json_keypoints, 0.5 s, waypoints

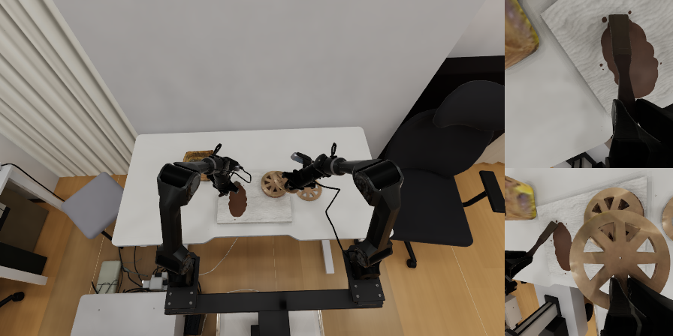R 302 -92 179, 10 47 -88, -14 -87 -48, 14. L 317 175 127, -2 1 -100, -54 -84 0, 19. Camera -189 45 1166, 51 1 -86, -3 -100 -3
{"right": {"points": [289.3, -148.1, 284.1, 304.0, -76.8, 187.2, 299.3, -106.4, 170.7]}, "left": {"points": [319.1, 174.0, 246.8, 305.9, 158.6, 126.9, 327.3, 191.6, 126.8]}}

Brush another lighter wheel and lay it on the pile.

{"right": {"points": [303.6, -130.6, 263.9, 288.4, -37.7, 188.8, 282.0, -51.5, 175.7]}, "left": {"points": [317.8, 174.2, 242.3, 309.8, 167.3, 122.4, 320.8, 184.0, 122.3]}}
